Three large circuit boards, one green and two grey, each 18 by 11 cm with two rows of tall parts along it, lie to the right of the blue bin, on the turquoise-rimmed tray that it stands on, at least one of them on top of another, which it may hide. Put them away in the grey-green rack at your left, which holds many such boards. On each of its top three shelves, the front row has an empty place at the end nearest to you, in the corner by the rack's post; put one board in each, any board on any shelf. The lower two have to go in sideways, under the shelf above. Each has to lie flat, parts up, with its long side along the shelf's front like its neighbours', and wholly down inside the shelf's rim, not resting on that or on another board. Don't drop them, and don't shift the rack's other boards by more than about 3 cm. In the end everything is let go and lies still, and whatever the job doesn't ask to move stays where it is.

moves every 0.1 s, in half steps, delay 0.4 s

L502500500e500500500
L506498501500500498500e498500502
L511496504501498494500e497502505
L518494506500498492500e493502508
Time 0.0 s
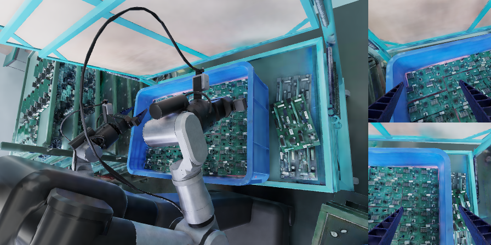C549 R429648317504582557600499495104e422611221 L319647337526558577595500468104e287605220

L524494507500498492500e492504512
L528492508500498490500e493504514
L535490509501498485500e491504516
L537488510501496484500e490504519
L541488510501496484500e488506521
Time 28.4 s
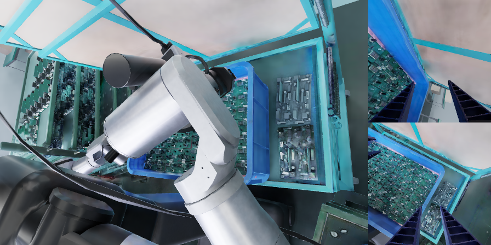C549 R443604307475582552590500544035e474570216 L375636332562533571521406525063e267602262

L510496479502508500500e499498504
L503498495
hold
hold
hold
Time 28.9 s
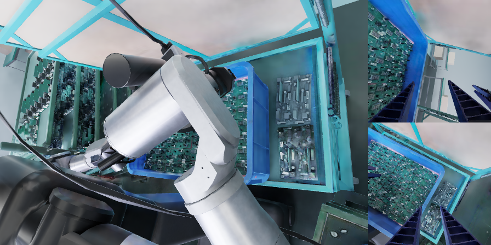C549 R443604307475582552590500544035e474570216 L387634313580531551526405516063e265599267

R503502505500502502500e500502500
R513506524503510505500e497510503
R531514547509518512500e491522504
R544524564512524518500e485534505
R563542572512532518500e480542510
R576564576510536518500e475548516
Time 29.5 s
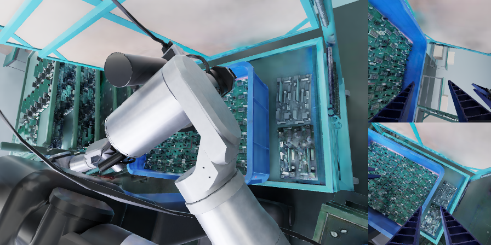C549 R445605309475581554591500541035e473572217 L388634313580531551526405516063e265599267

R581590573508538519500e471552518
R583616564505540515500e465554520
R578644547502538510500e460556523
R564664529497534507500e456554526
R541680512490528502500e453552531
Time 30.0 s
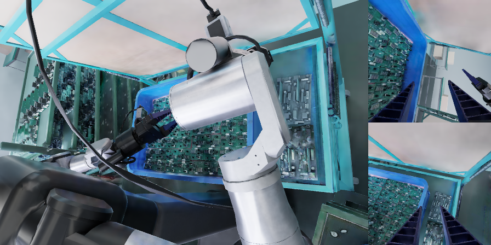C549 R462618328482570569598512514035e467582220 L388634313580530551526405516063e265599267

R518682498489522496500e452548533
R495676487487514495500e451542531
R477664476486506493500e453536531
R466642475488500490500e455530528
R457620472488496490500e458526525
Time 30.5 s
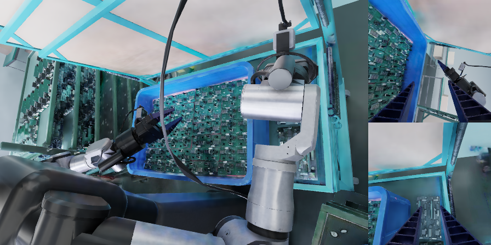C549 R477660335501571570598514484035e456596226 L388634313580530551526405516063e265599267

R458592478490494492500e468518521
R466566483492494493500e477512517
R479536490495496495500e486506509
R491512498e495502505
hold
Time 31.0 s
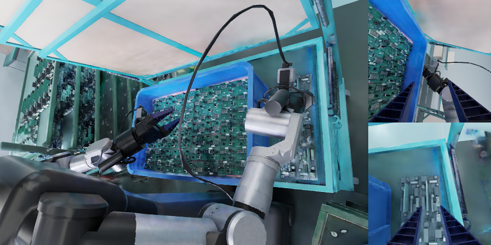C549 R469695329508578562598504483035e446604232 L388634313580530551526405516063e265599267

hold
hold
hold
hold
hold
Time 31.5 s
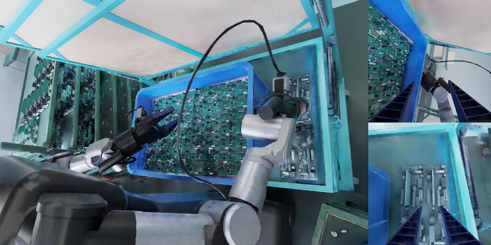C549 R466699327508579560599501485035e443605235 L388634313580530551526405516063e265599267

hold
R504508507
R505516513502502500500
R505520515
R501522514
R501520516
R499522515
R499514506
R498506500
R498502500502500500465
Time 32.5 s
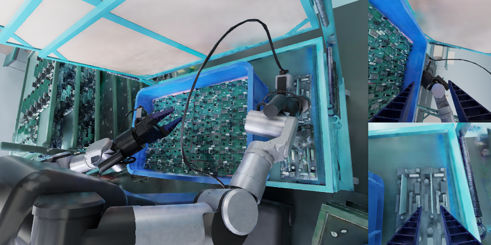C549 R468704332509579561599501484035e443604241 L388634313580530551526405516063e265599267

R498500500502498500465
R498502498500498500479
R499502496498500500485
R499502496498500500485
R500502498500500500485
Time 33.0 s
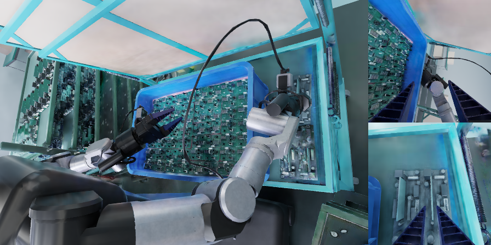C549 R468705333509578562599501484016e442604245 L388634313580530551526405516063e265599267

R505476497
R511450496
R518412500
R519386504
R515378495506496499490
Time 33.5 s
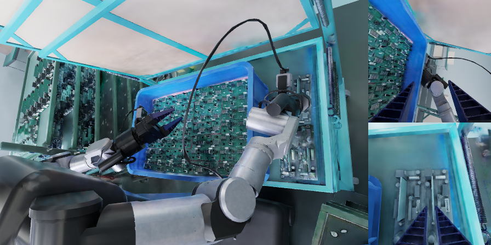C549 R467705331509579560599501484016e444603242 L388634313580530551526405516063e265599267

R510376492506494499490
R507378486
R507376486503496497490
R507376484503496497490
R507376484504496499490
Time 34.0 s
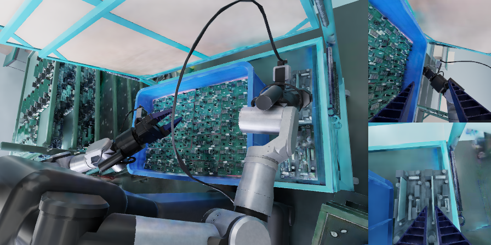C549 R471680327507580560599502486016e451600227 L388634313580530551526405516063e265599267

R506398489
R507418494503496497490
R502454500
R505480505
R501494504
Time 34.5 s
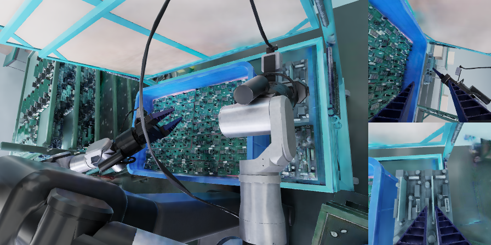C549 R472652321506579561599502488016e459592217 L388634313580530551526405516063e265599267

R501492504
R501492506
R501492506
R501494506
R501494504
R500496502
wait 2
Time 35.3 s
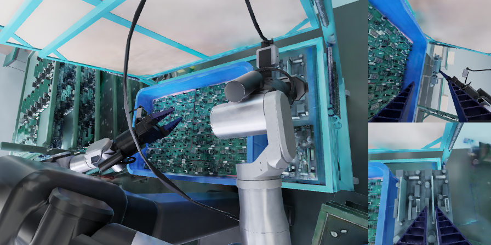C549 R473647321506579561599501490016e461589216 L388634313580530551526405516063e265599267

hold
R464500512499492506490e498504511
R369500536498468519490e498512539
R259490548496438529490e497518572
R197470528495416536490e494518593
R202452493495408532490e490512598
R263452463497420523490e492504586
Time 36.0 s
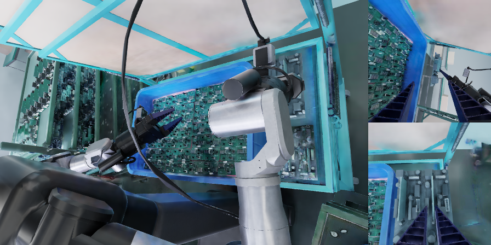C549 R462647324495579561600507499016e461590221 L388634313580530551526405516063e265599267

R355464462499448515490e493498555
R444488479499480504490e496500521
R489500494
R495502497
R495500497
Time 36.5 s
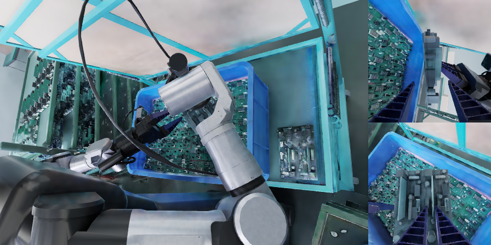C549 R398637322441573535574531560016e460592239 L388634313580530551526405516063e265599267

R495500497
R495500497
hold
hold
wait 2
L500500500500500500460
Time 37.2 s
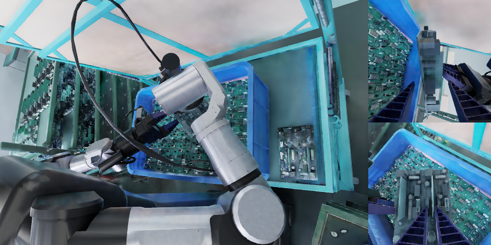C549 R397637321441573534573531561016e460592241 L388634313580530551526405516063e265599267

L500500500500500500460
L500500500500500500460
L500500500500500500470
L500500502500500500471
L500500500500500500471
L500500500500500500471
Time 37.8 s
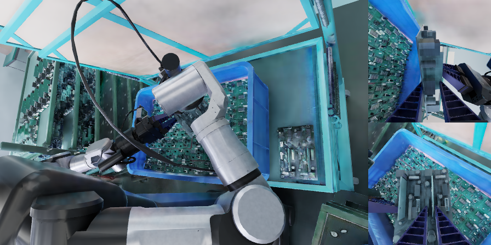C549 R396637321441573534573531561016e460592241 L388634313581530551526405516030e265599267

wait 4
R500500500500500500521
R500500500500500500521
R502502500500500500516
R504504499 L502494500
R504504499 L502494500
R502504500 L502494500
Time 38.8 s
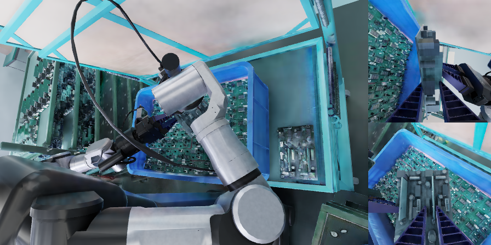C549 R396636322440573534572531562033e460592241 L387635313580531551526405517030e265599267

L500496500
R514486491
R529468483
R551452481501502496500
R564444476502506491500
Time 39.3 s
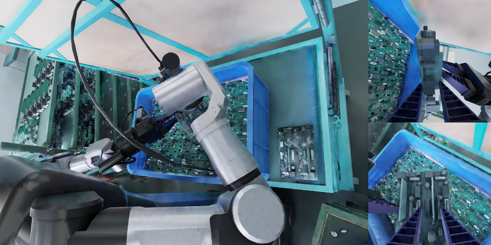C549 R396636322440573534573531561036e461591240 L388635313580531551526405516030e265599267

R580442474505512485500
R589444475508514480500
R593442474508514480500
R593442474506514480500
R593442474506516480500
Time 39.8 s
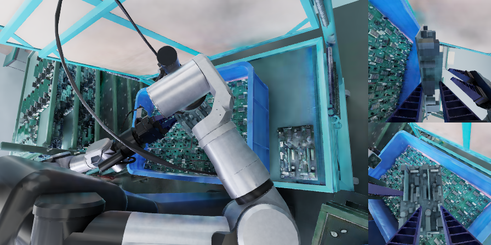C549 R410625316446576537577526558036e467584233 L388634313580531551526405516030e265599267

R593442474508516480500
R581450476506512482500
R570458481505510485500
R539476490504506491500
R510494498
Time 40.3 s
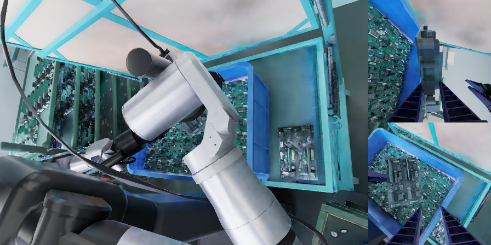C549 R434609309466581548587508548036e474573222 L387634313580531551526405516030e265599267

hold
hold
hold
L487500515498492502490
L476500530498482502490
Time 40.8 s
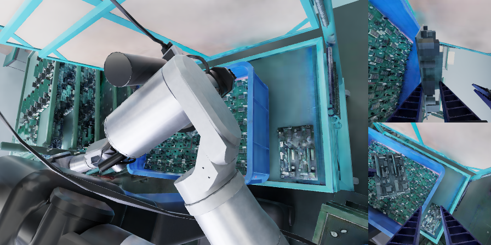C549 R443604307474582552590500544036e474570216 L387634313580531551526405516030e265599267

L460500543498472502490
L453498549496468501490
L468498533498478500490
L466496530498478500490
L453498537496470501490
L462498531498476500490
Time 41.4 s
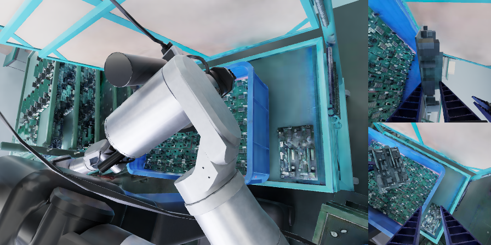C549 R443604307474582552590500544036e474570216 L380635321569533564524406522030e265600263

L460498523498476500490
L445498530496470501490
L458500523498478500490
L457496519498478500490
L441498521496470501490
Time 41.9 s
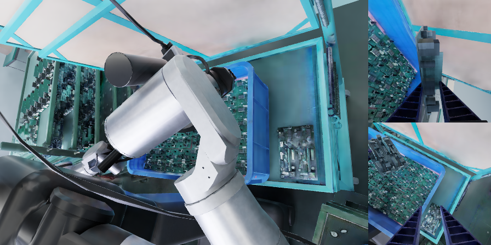C549 R443604307474582552590500544036e474570216 L369634329554535577520406528030e266602256

L453498518498476500490
L453496512498476500490
L437496513498470500490
L449498511498476498490
L448498507498476498490
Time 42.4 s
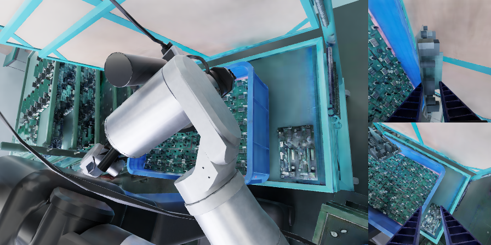C549 R443604307474582552590500544036e474570216 L356634335534537586513407535030e268604249

L436494508498470500490
L448496505498476500490
L449494503500476500490
L435494502498470500490
L447496499498476498490
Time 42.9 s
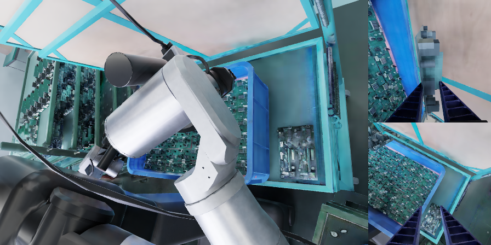C549 R443604307474582552590500544036e474570216 L340633338512539592504408538030e271605242

L448492497500476500490
L436492495500472500490
L446494497500476500490
L446490495500476500490
L437488491500470500490
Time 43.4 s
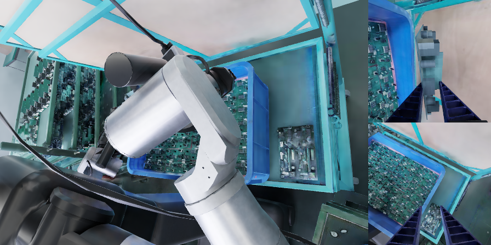C549 R443604307474582552590500544036e474570216 L326631338491539592495408539030e275606237

L447490493500476500490
L450488494502476500490
L435482494504470501490
L448484495502476502490
L450482494502478502490e503506516
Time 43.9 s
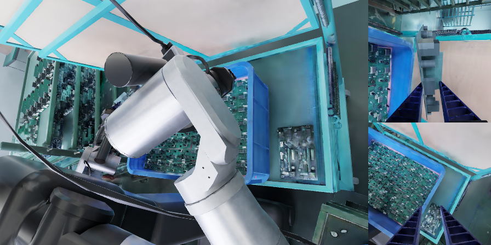C549 R443604307474582552590500544036e474570216 L311628336470539587486408536030e279607233

L440476495505472503490e503508524
L449476499505476503490
L451476500505478503490
L441472500505472505490
L447474501505476505490
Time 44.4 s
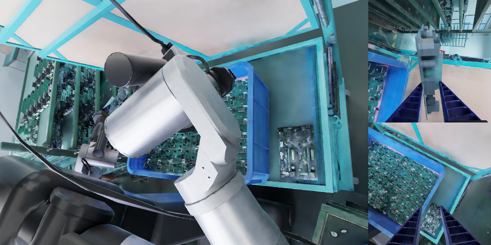C549 R443604307474582552590500544036e474570216 L296623335449536579479407529030e283608233

L449476503503478503490
L439472503503474505490
L448472505505476505490
L447476503504476507490
L439474503504474507490
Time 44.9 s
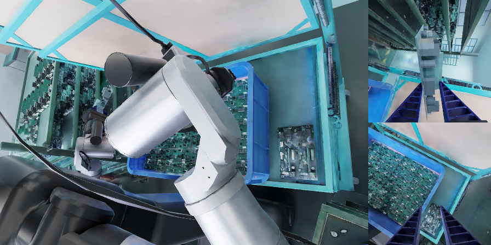C549 R443604307474582552590500544036e474570216 L282616335433531567476405520030e286610238

L443476502504476507490
L442482498503474505490
L436486495501472506490
L441486494501476506490
L442492488501474506490e516502519
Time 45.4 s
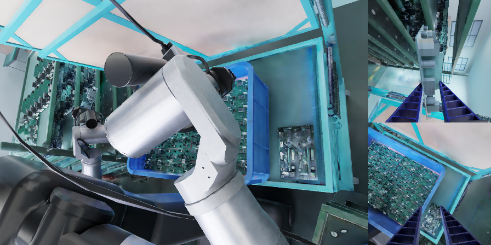C549 R443604307474582552590500544036e474570216 L267609336418524552478403510030e289612246

L435496481501470504490e519502521
L447500483500476502490
L448502478500476502490
L440508470498472502490
L447506473498474502490
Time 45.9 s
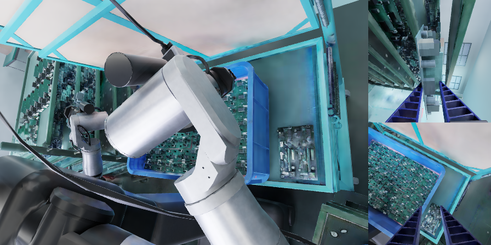C549 R443604307474582552590500544036e474570216 L251606333407520531480402503030e291612253

L453506480498478500490e510500516
L453508481500480498490e509500514
L457510483500482498490
L473508489500490500490
L478510494498494498490
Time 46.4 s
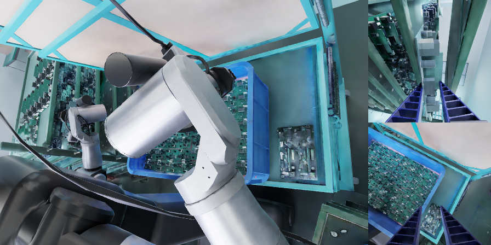C549 R443604307474582552590500544036e474570216 L237607327402519510480402498030e291612257

L479512498498494498490
L482510500500494498490
L486510501e507500505
L487508499500498500490e509500502
L493506497
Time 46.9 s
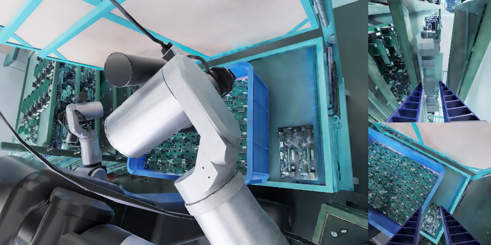C549 R443604307474582552590500544036e474570216 L230610324402522500478402496030e292612259

L496506501
L496512501498498498490
L496514501
L498510500
L500506500
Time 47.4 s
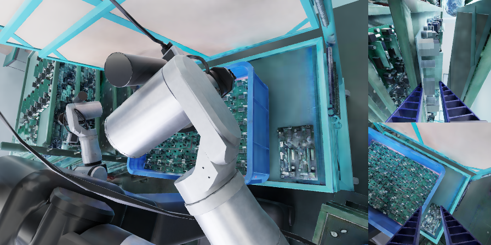C549 R443604307474582552590500544036e474570216 L227612324403522499478403494030e292612260

hold
hold
hold
hold
hold
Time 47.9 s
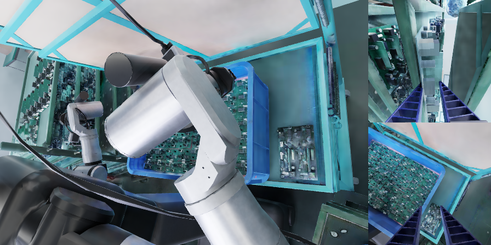C549 R443604307474582552590500544036e474570216 L226613324403523498477403495030e292612260

hold
L500500500500500500535
L500500500500500500535
L500500500500500500528
L500502500500500500509
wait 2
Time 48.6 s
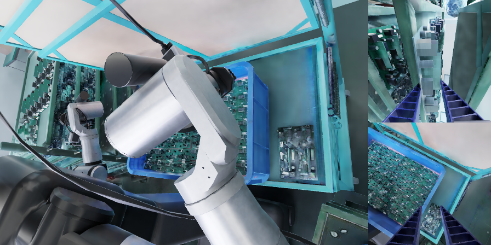C549 R443604307474582552590500544036e474570216 L226613324403523497477403495055e292612260

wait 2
L517506504
L532510507
L545516511
L550516512500500500500
L537528508
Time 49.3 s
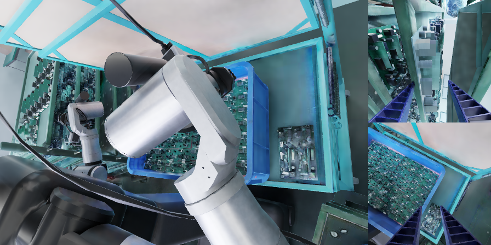C549 R443604307474582552590500544036e474570216 L227613324403522497478403495063e293612261

L522540506
L500538500
L485530497
L470518492
L461510492
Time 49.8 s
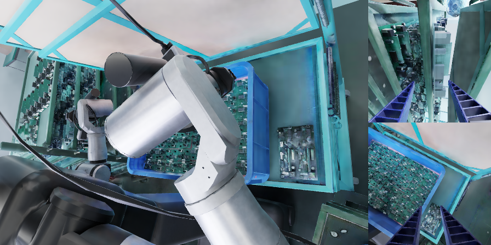C549 R443604307474582552590500544036e474570216 L236620327403522497478403494063e297612262

L459506490
L459506490e466496495
L463504492e469496497
L470502492
L474504493
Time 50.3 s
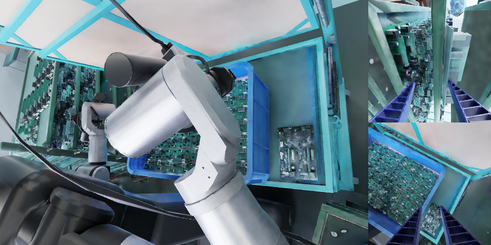C549 R443604307474582552590500544036e474570216 L230624326403522498478403495063e295612260

L472502492
L474502493
L476500495
L510492500
L542484505
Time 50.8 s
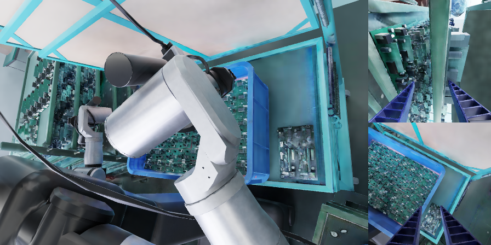C549 R443604307474582552590500544036e474570216 L222625324403522498478403495063e290612259

L563478509500510500500
L564470505500518500500
L538482498500510500500
L527476492502518500500
L530466485500532500500
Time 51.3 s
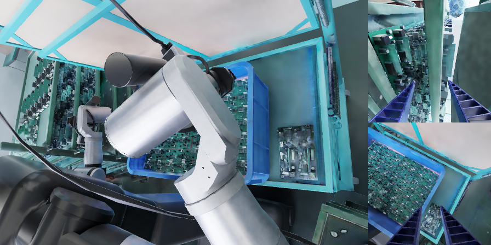C549 R443604307474582552590500544036e474570216 L227622325402521500479402496063e290612256

L533460481500536498500e458486409
L529458482502536498500e447476415
L523464485502532500500
L520472488500524500500
L511484494500512500500
